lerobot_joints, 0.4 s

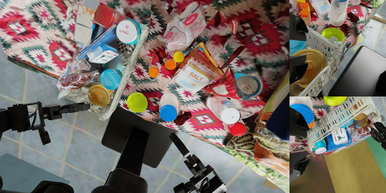R joints 38 -50 -11 -139 24 -27 25, 284 -75 275, 41 87 -27, 45 6 89, 31. L joints 79 60 62 -113 -25 -65 -31, 189 328 189, 17 -64 -75, -49 60 -63, 29. Camera 610 91 797, -39 0 -92, 37 -91 -16
{"right_j1.pos": 38.4, "right_j2.pos": -50.3, "right_j3.pos": -10.6, "right_j4.pos": -138.9, "right_j5.pos": 24.3, "right_j6.pos": -26.6, "right_j7.pos": 25.4, "right_grip.pos": 38, "left_j1.pos": 79.5, "left_j2.pos": 60.1, "left_j3.pos": 62.4, "left_j4.pos": -113.0, "left_j5.pos": -24.5, "left_j6.pos": -64.9, "left_j7.pos": -31.4, "left_grip.pos": 36}

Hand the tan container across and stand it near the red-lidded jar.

{"right_j1.pos": 14.7, "right_j2.pos": -55.3, "right_j3.pos": 6.4, "right_j4.pos": -136.4, "right_j5.pos": 28.0, "right_j6.pos": -28.7, "right_j7.pos": 29.6, "right_grip.pos": 37, "left_j1.pos": 66.3, "left_j2.pos": 60.2, "left_j3.pos": 64.7, "left_j4.pos": -104.8, "left_j5.pos": -46.1, "left_j6.pos": -83.5, "left_j7.pos": -19.4, "left_grip.pos": 36}
